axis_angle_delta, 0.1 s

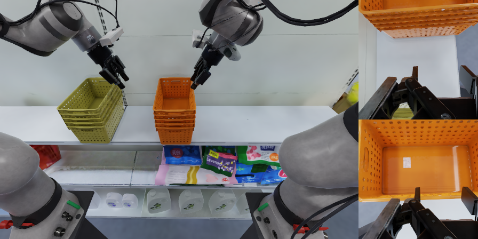R 429 -92 255, -1 49 -87, 100 -1 -1, 62. L 419 194 264, -2 -46 -89, -100 2 2, 62. Camera -205 -51 628, 74 2 -67, 2 -100 -2

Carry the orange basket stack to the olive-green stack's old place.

right position: -0.8 -5.5 0.4; rotation: 0.55 -0.39 0.74 0.9; gripper: 6.1
left position: 0.1 -5.3 -0.7; rotation: -0.76 -0.35 0.55 2.8; gripper: 6.1
